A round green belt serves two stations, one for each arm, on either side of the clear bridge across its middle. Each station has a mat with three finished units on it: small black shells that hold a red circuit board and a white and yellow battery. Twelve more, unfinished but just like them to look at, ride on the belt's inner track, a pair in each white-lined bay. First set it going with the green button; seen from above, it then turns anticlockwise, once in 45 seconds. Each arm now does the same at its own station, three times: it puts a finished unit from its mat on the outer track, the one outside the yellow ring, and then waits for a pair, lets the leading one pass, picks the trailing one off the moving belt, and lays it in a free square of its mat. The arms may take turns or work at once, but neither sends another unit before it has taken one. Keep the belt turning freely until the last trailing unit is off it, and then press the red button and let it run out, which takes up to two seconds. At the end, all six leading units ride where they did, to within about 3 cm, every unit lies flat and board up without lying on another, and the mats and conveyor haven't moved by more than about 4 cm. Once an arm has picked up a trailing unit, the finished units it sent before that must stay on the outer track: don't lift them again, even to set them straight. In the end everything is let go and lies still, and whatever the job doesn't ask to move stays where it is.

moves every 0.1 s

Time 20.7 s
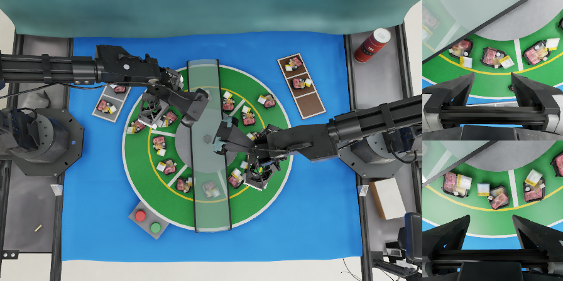C576 R531677272504600499540499591061 L470677309498600499458499409053

hold
hold
hold
hold
hold
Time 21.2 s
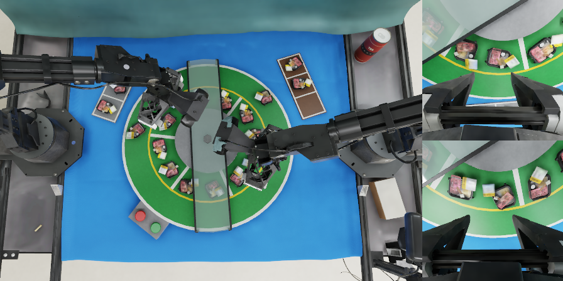C576 R531677272504600499540499591061 L470677309498600499458499409053

hold
hold
hold
hold
hold
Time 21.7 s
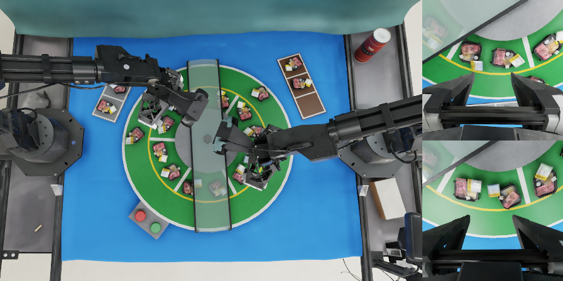C576 R531677272504600499540499591061 L470677309498600499458499409053

hold
hold
hold
hold
hold
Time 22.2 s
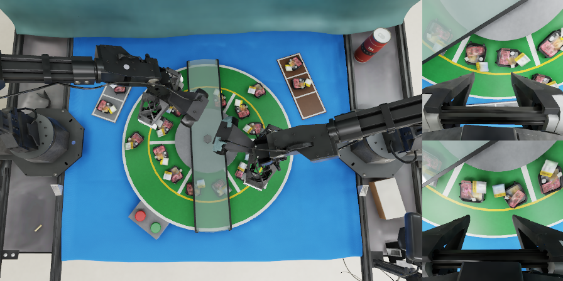C576 R531677272504600499540499591061 L470677309498600499458499409053

hold
hold
hold
hold
R499500499 L500501500
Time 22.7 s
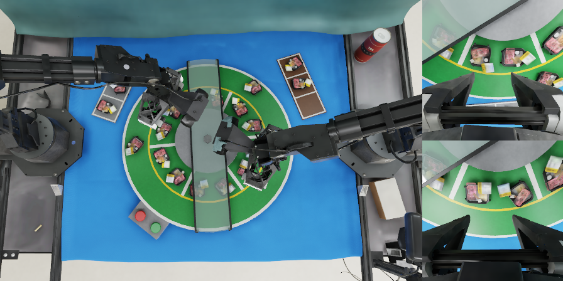C576 R531677272504600499540499591061 L470677309498600499458499409053

R498499499
R497499499 L501500501
R496499498 L501501501
R494509499500499501500 L502510500500497499500
R492517499500497501500 L504519500500496499500
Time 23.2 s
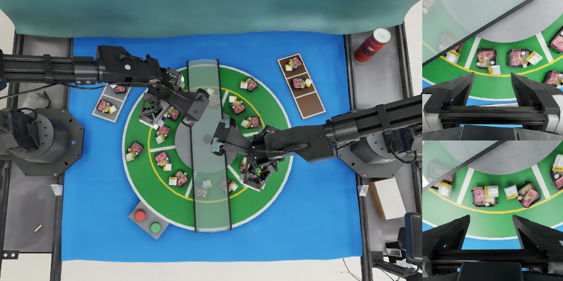C576 R529678271503600499540499592061 L471678310500600500458499409053

R492526500500496500500 L504529499500495500500
R493531501500495500500 L503535498500494501500
R495527499500495500500 L501530498500494501500
R499522498500495499500 L498523498500495501500
R503514500500495499500 L495515497500495501500
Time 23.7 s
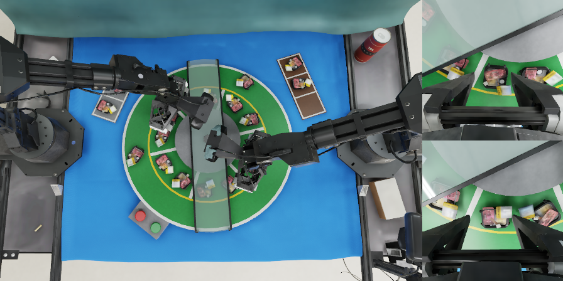C576 R526688271502600499534500594061 L473689310500600500466500406053

R506509502500495499500 L494510495500495501500
R507505504500495499500 L493506494499495502500
R507503505500495499500 L493504493499496502500
R507501506500495499500 L492502493499495502500
R507499507500496499500 L491501493500495502500
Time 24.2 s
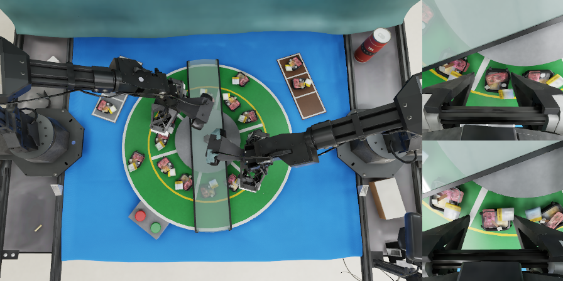C576 R527690272503600500526500597061 L472691309499600500472499404053

R506497508500496499460 L492499493500495501460
R505495508499496500460 L493497493500495500460
R505496508499496500460 L494496493500495500460
R506497508500496500460 L494497494500495500465
R504492508500496500460 L496493494500496500465
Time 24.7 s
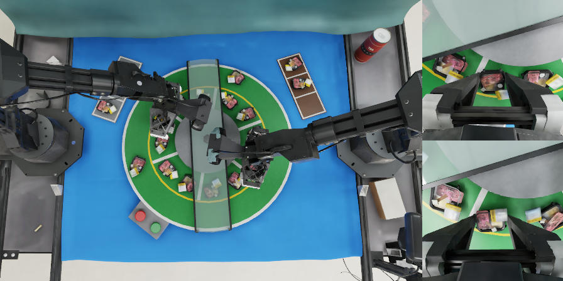C576 R529690274504600499519500598043 L471691307498600499479499402035

R501487507500496501460 L498487494500496500465
R502479509500497501490 L497479496500496499490
R503473511500497501490 L496472500500496499490
R509471516 L491470508500498498490
R514472521 L485471515
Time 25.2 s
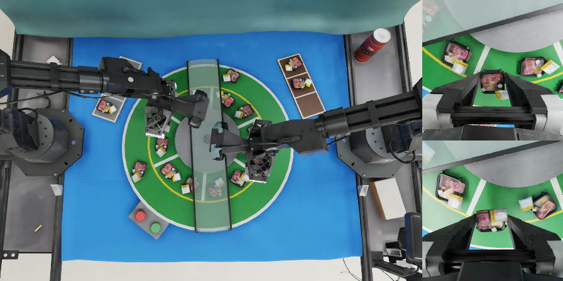C576 R531682277504600499514500599043 L469683306498600499482498402035

R512481516 L487480514
R509491510 L490490508
R505497504 L494497502
R504499503 L495499500
R504499503 L495499500
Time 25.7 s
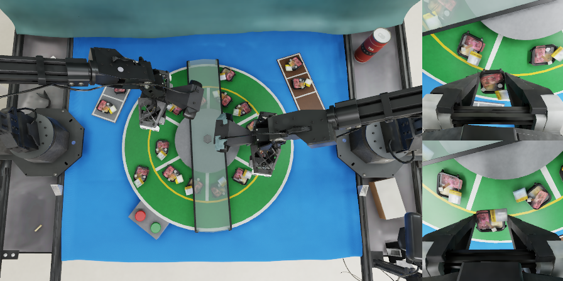C576 R533678280504600499515500599043 L466679309499600499483499401035

R504499503 L497499500
R502499502 L498499501
hold
hold
hold
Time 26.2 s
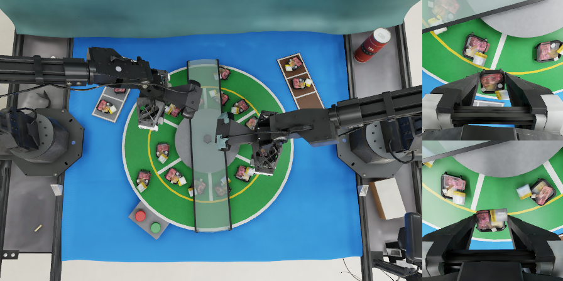C576 R533678280504600499515500599043 L466679309499600499484499401035

hold
hold
hold
hold
hold
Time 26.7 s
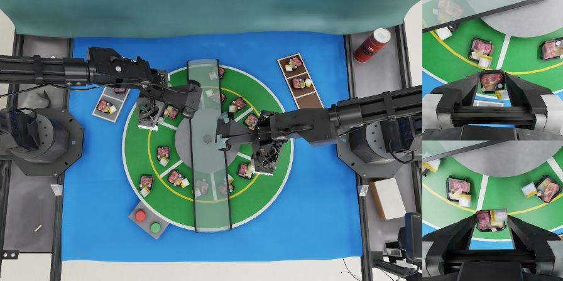C576 R533678280504600499515500599043 L466679309499600499484499401035

R503501508 L497501509
R506501516500498501490 L493501517501502500490
R514502523500497500490 L489502525
R520503524500497500490 L485503526500502500490
R525505525500497500490 L483503527500503500490
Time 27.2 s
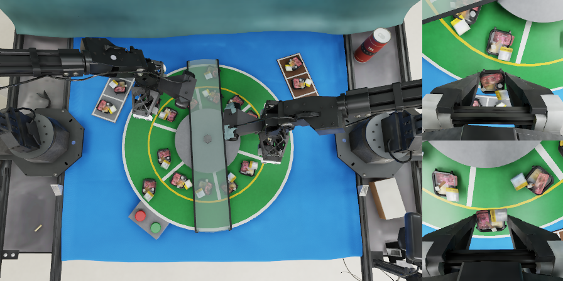C576 R538678287503600499510501599043 L462680316499600499481499402035

R526505525500497500490 L481504527
R528506525499497500490 L481504526500502500490
R529506525500497500490 L481505526500502500490
R530507525500498500490 L480505526500502500490
R530507524500498499490 L481505526500502499490
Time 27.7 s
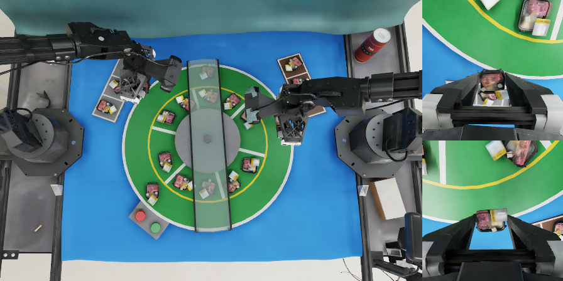C576 R551680300502600499504501600043 L453682329499600499476499403035

R530507524499498499490 L481505526500502500490
R530507524499497499490 L481505526500502500490
R530508524499497499490 L481505525500502500490
R530508523499498499490 L480506524500502500490
R530509520499498499490 L481509523500502501490
